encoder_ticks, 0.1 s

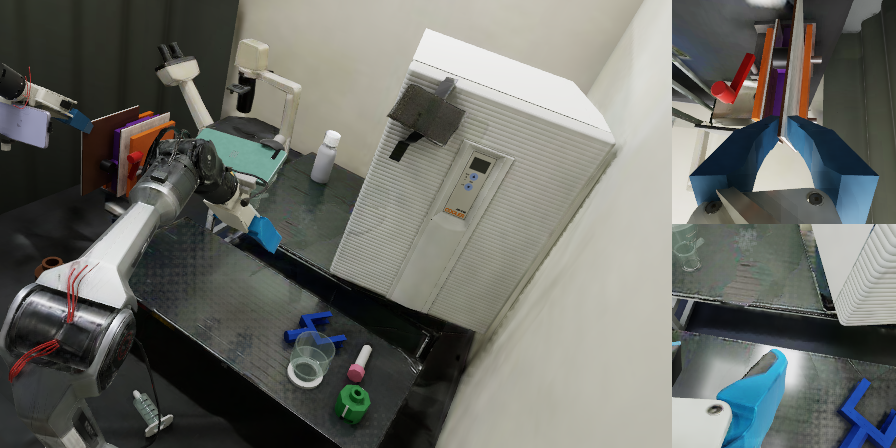R joints 19 76 -83 -22 55 159, 409 -223 287, 73 -3 -68, 1 -100 6, 65. L joints 16 95 -91 -21 42 -21, 540 325 225, 78 -10 -62, 4 99 -11, 6. Camera -253 -536 786, 83 21 -51, 40 -87 29
2265,2917,1099,1795,2669,3861,65,2227,3127,1018,1805,2527,1812,6

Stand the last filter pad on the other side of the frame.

2265,2917,1099,1795,2669,3861,65,2219,3214,897,1823,2556,1786,0
